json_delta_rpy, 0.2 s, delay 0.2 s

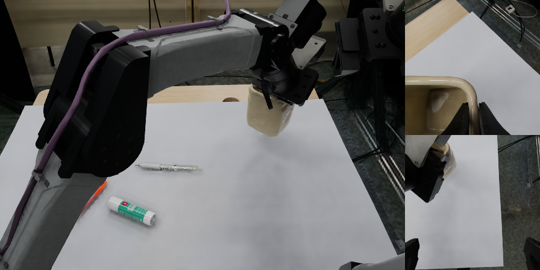R 268 -279 310, 46 -1 -89, -3 -100 0, 90. L 404 -223 163, 48 -43 -76, -66 -75 1, 8. Camera -126 -25 578, 71 -3 -70, -4 -100 0

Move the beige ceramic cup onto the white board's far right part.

{"left": {"position": {"x": -2.1, "y": 3.0, "z": -20.3}, "rotation": {"roll": 0.9, "pitch": 0.7, "yaw": -0.1}, "grip": 0.00}}
